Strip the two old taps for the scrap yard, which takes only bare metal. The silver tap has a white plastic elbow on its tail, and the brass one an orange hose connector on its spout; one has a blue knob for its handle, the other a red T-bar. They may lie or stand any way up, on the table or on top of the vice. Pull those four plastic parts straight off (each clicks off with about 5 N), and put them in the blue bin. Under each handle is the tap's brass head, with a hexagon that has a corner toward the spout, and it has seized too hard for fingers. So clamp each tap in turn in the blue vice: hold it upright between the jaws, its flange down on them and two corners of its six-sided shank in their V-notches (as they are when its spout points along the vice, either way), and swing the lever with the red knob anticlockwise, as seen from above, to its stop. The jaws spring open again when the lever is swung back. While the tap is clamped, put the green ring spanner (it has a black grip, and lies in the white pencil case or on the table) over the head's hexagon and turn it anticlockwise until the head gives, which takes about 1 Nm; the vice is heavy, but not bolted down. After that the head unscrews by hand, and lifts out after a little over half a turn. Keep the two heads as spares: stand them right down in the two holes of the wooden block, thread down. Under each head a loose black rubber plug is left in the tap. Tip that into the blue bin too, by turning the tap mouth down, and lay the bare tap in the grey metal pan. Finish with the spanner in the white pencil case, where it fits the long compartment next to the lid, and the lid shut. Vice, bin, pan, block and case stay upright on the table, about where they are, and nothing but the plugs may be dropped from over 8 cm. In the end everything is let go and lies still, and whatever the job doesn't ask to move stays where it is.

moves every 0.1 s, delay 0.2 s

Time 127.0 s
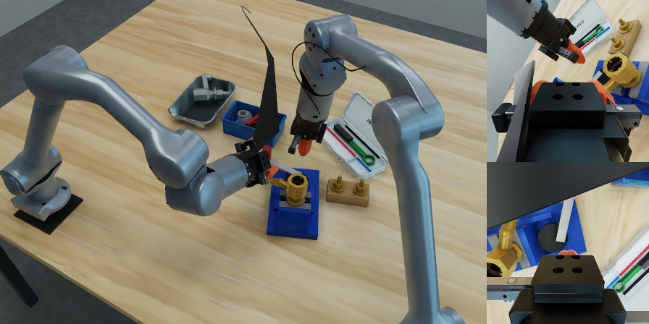C548 R532689426497599513463510408000 L515668409552544574477424561053

R455507505502505501500 L499500494514512520500
R455508505502504501500 L500501494514512521500
R461507504502503501500 L501502494513513521500
R473505503 L501504494513513520500
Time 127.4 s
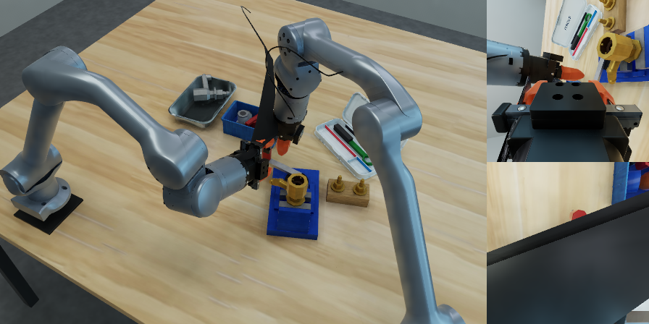C548 R519691428496599516456512411000 L514667407551544574513411544053

R483504501501501501500 L501504495514512520500
R493502501 L502505494514513521500
L503506494513513520500
L504506494513513520500
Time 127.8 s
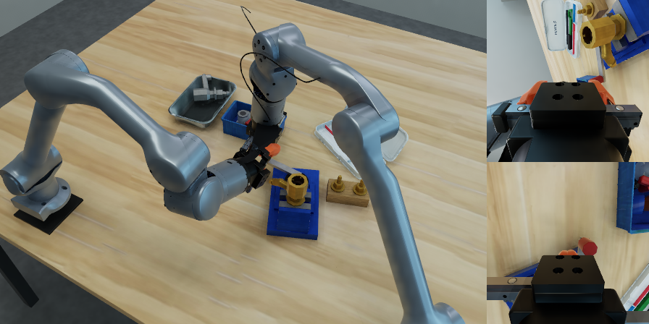C548 R509692430495598518453513413000 L515669405551545573549415518053

L505507494513513520500
L505509494514513520500
L506510494514513520500
L507511494513513520500
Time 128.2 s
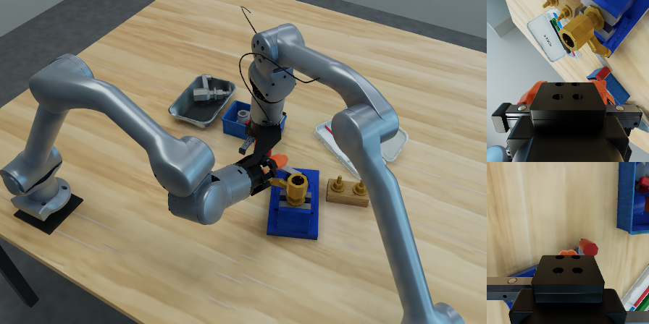C548 R509692430495598518453513413000 L517672403551546573574434489053

L507511494513513520500
L509512495513514520500
L510514495513514520500
L511515496513512518500
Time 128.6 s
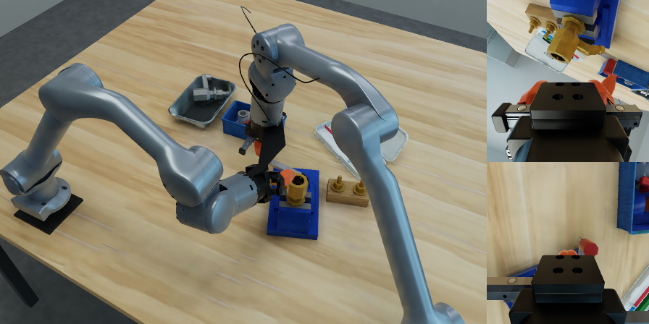C548 R509693430495598518453513413000 L520676400552547572585465461053

L512517496512511517500
L509513497508508512500
L507509498504505507500
L504505499502502503500
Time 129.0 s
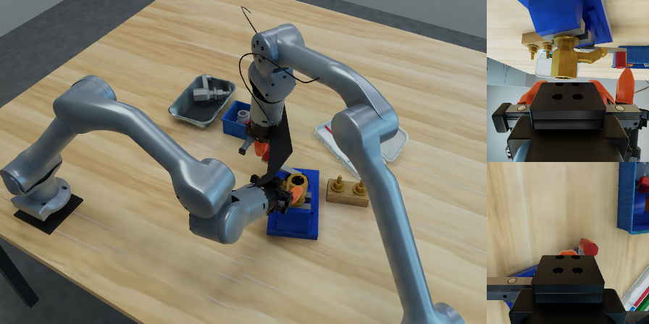C548 R509693430495598518453513413000 L524682399552548571582497442053

L501502500
hold
hold
hold
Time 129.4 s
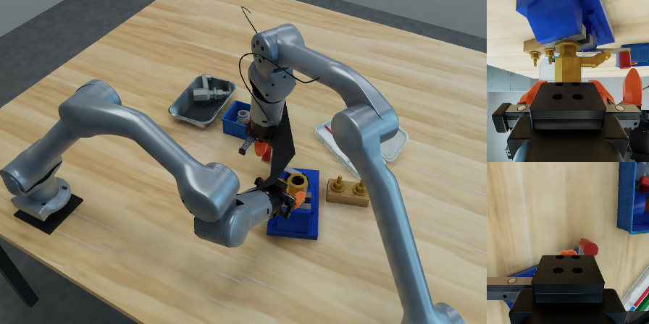C548 R509693430495598518453513413000 L525684398552548571580502440053

L503503505
L507506509
R500510500 L509510515
R500520499499499499500 L511512516
R502521503 L508510513
R503518510 L504506508
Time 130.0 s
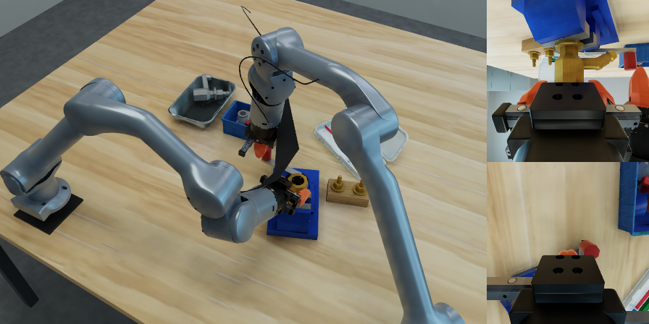C548 R509695430495598518453513413000 L529687402553548571580501440053

R507510516 L502503504499500500460
R508503521 L501502502499500500460
R511500523 L500500500500500500461
R517499526 L500500500500500500461
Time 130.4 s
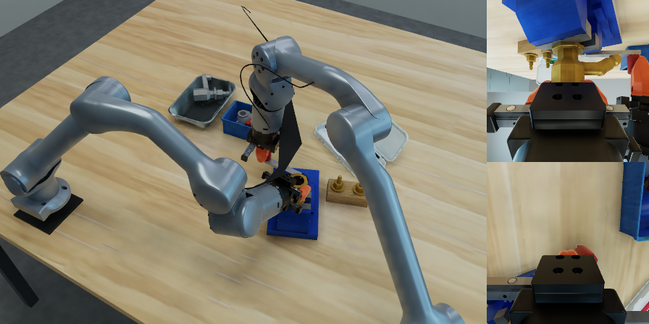C548 R510701434496599516454513412000 L531689405552548571580501440040

R528499527 L500500500500500501461
R534500527
R540500520
R541500514
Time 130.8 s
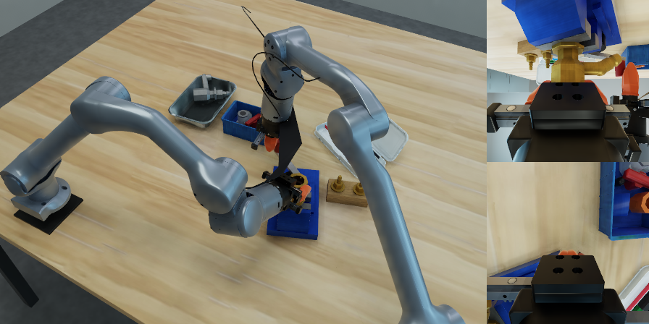C548 R517701443496599517455513412000 L531689405552548571580502440040

R544499507
R544498502
R540498490
R537498482
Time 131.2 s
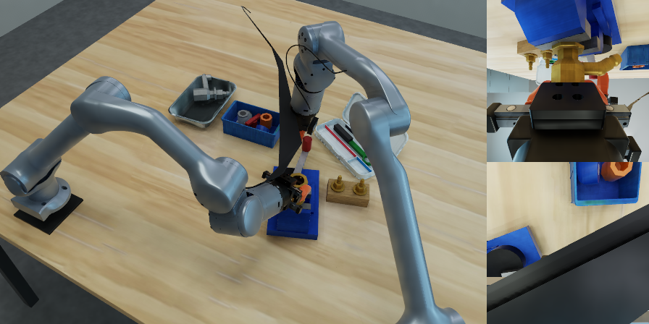C548 R534702448496598517455513412000 L531689405552548571580502440040

R526498482 L500494502
R517498486 L501487505
R506494493 L502470508
R501490499 L503456510499499498490
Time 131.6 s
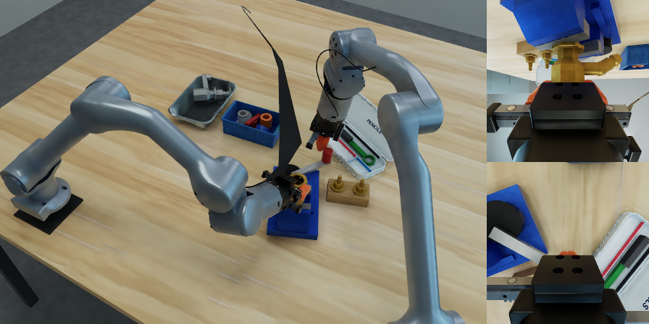C548 R546701442496598517454513412000 L530688406551549570580503440040

R497480505 L506463524488494496490
R496471507501501501500 L508475538479489496490
R506461517503506506500 L505485549478485497490
R517454525504511510500 L503492547477485496490
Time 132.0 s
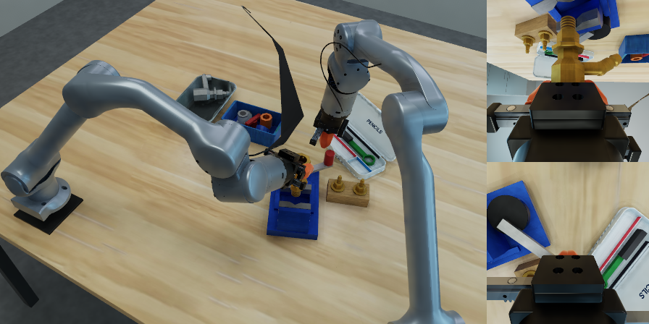C548 R547695441496599516453513412000 L531677412549557566583495444040

R532460533506517512500 L500499544477486496490
R537469536508519514500 L499500544477486496490
R545483535508520515500 L496503541476486497490
R550493534509520515500 L495505540477485497490
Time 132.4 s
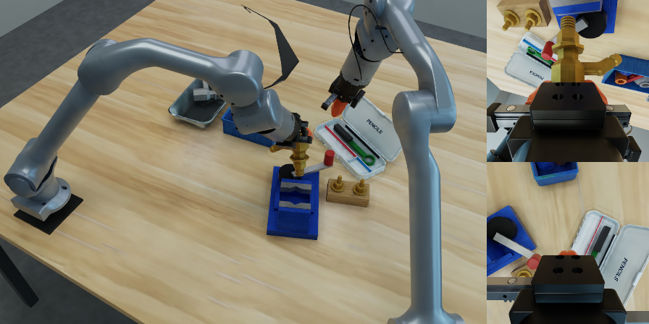C548 R554679452485596524437509423000 L532677429538577551591477467040

R553508528508518513500 L493508539477485497490
R553517524507516511500 L493509537477486497490
R549528518504509506500 L491510537477486497490
R546536514501504502500 L491512536477486497490
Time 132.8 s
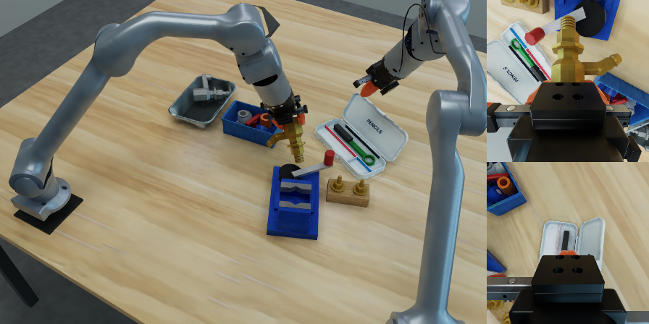C548 R573678466474587542417503444000 L529681443532591527594467497040

R536538511 L490514536478485498490
R530537508 L490516536478485498490
R514534503 L491521533479487497490
R502532498 L491525532480488497490
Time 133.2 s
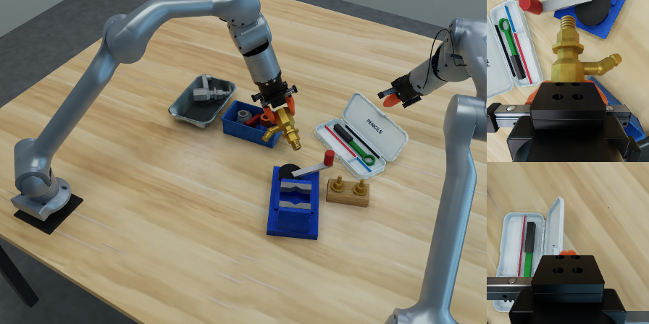C548 R590692472474585546414501449000 L525688456532595500591469528040

R489509493 L495515520483489494490
R483488489 L499504510486488491490
R479480490 L501495502487489490490
R478485489 L500494503488490489490
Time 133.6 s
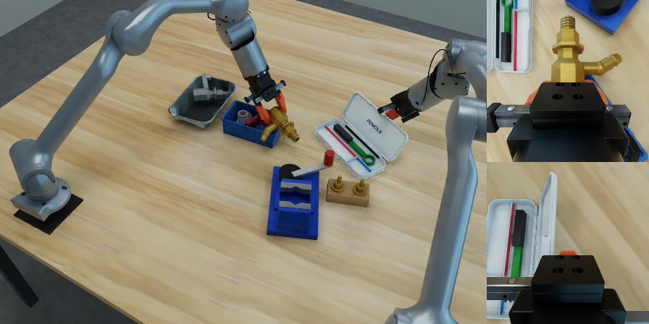C548 R590701470474585545414500450000 L522696465541589479582475551040

R476489488 L501495504488490488490
R475492487 L500495504488490489490
R474497486 L500495504489490488490
R475501486 L500495504489490487490
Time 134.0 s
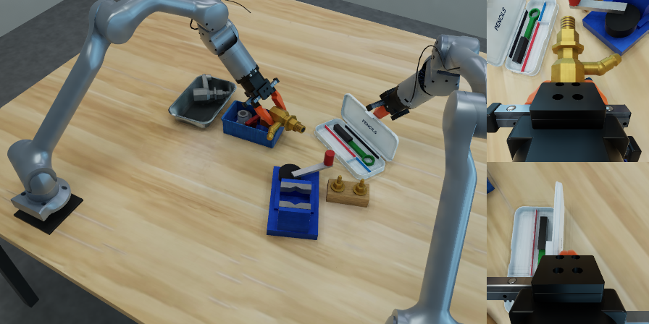C548 R581695466474585546414500450000 L523696465558576470569474568040

R476506486 L499496503490490487490
R476509487 L499496504490489487490
R481510489 L499496502491490487490
R486509492 L499496503492491487490
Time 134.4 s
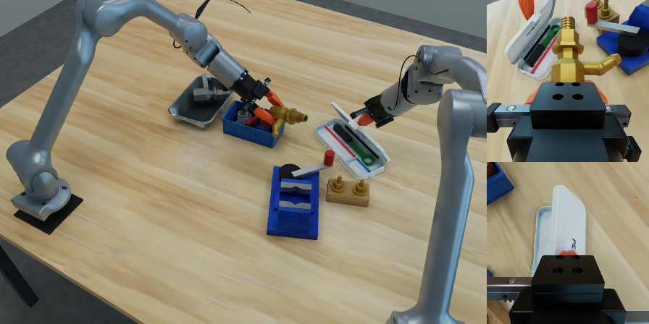C548 R571697460474585546414501450000 L524695466575558469552476582040

R494499496 L499496502492492487490
R498489499 L498498503493492488490
R500479502 L498499502494492489490
R500474502 L498499502494492488490
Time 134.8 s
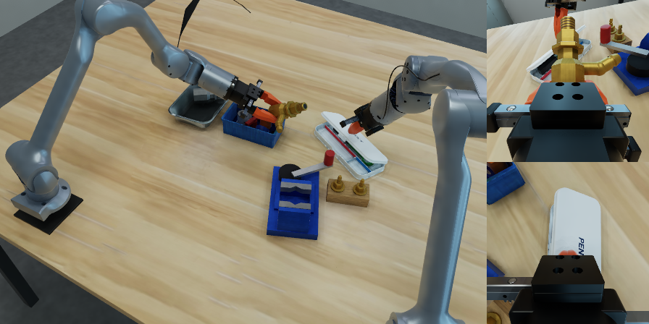C548 R566699457474585545414500449000 L524694467589538474535478591040

R500479502 L499500502496494491490
R500486502 L499502502497496495490
R500493501 L500499502499498497490
R500496501
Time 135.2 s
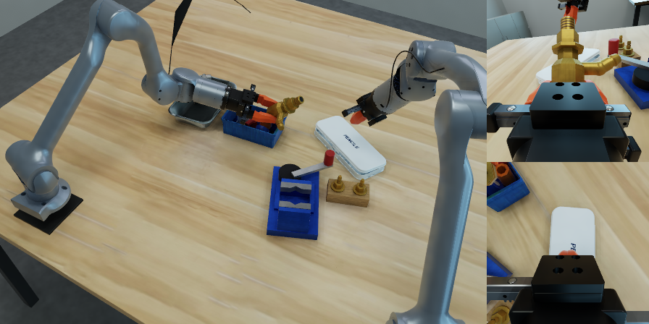C548 R566691457474585545414500449000 L523694468596523481523482596040

R501498501 L501497501
L501496501
L501496501
L501497501
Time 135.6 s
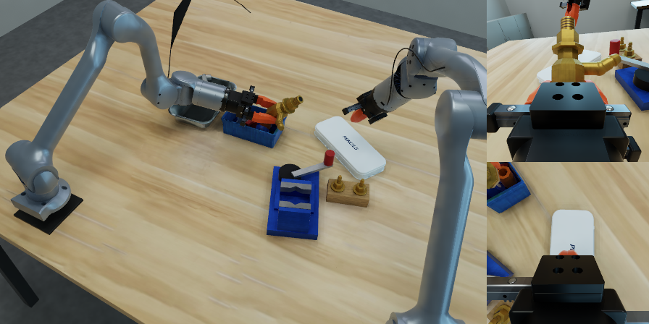C548 R566690457474585545414500449000 L523695468596522482522483596040

L501498501
L500498501
hold
hold
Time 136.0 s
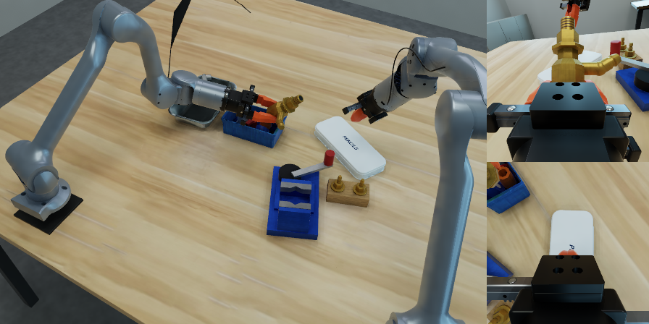C548 R566690458474585546414501449000 L523694468596521482522482596040

hold
hold
R500496495500500500540 L493498503499497503490
R500492490500500500540 L486496506498494506490
R500484480500500500540 L472493513496489512490
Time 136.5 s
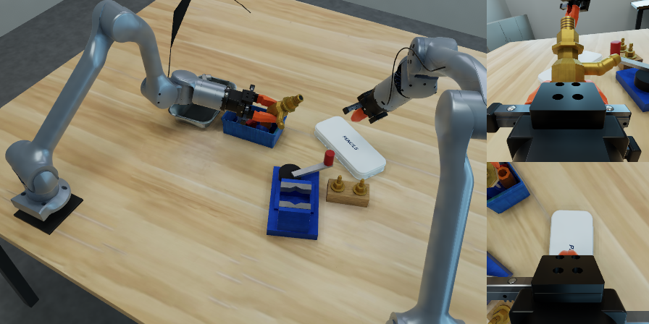C548 R566690457474585546414501449007 L523694468596522483521482596040

R500477472500500500526 L461492518494485517490
R501476474500500500513 L457490521494485517490
R501479477 L457492520495486518490
R500486484 L457496520496486519490
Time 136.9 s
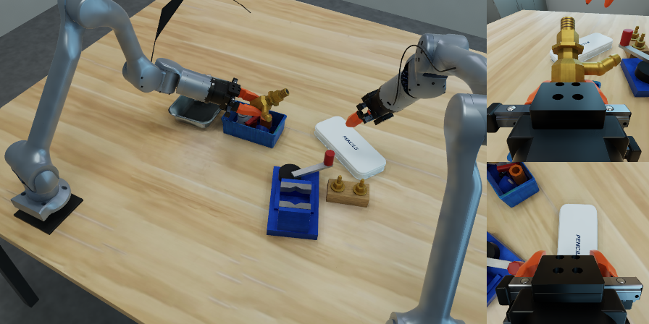C548 R567683449474585545414501449057 L510693474591541497507493600040

R500491490 L459495520496487519490
R500497495 L458499520495488520490
L458500521496489521490
L457505521496490522490
